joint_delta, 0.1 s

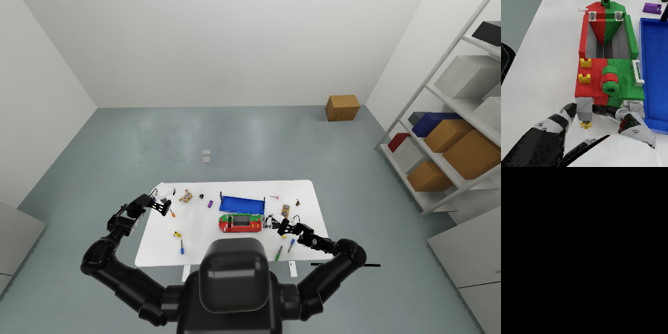R joints 69 -51 -25 95 -44 -19 17, 382 -162 81, -7 84 -54, 100 6 -5, 15, tips -1 129 191, -1 166 211, -15 121 160, -37 126 155, -59 132 151. L joints -88 61 17 -68 92 -2 -18, 512 374 185, 18 -9 -98, 89 -41 20, 29, tips 6 104 200, 7 168 213, 18 115 159, 40 119 155, 62 123 151. Camera -51 -45 1141, 63 -3 -77, -3 -100 2

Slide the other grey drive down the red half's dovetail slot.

R499505501503497491496485t500500500 L500500500500500500500505i500500500
